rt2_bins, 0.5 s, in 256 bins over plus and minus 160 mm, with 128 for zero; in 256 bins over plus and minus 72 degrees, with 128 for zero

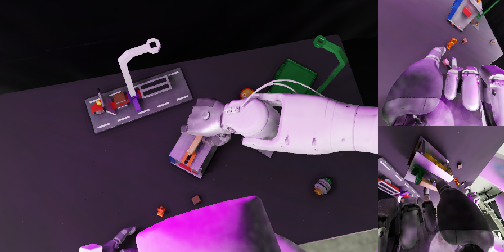R 417 -47 141, 5 4 -100, -72 -69 -6, 13, tips -45 -83 197, -44 -103 196, -28 -77 98, -6 -78 91, 12 -85 82. L 218 154 54, 73 -64 -25, -69 -69 -23, 31, tips -48 77 196, -47 116 196, -26 79 99, -6 81 93, 13 87 83. Camera 172 34 1059, 29 -6 -96, -21 -98 0

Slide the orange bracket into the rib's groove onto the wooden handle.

0 128 128 128 128 128 128 255 128 128 128 128 128 128 128 128 128 128 128 128 128 128 128 140 104 115 115 149 139 165 128 128 128 128 128 128 128 128 128 128 128 128 128 128 128
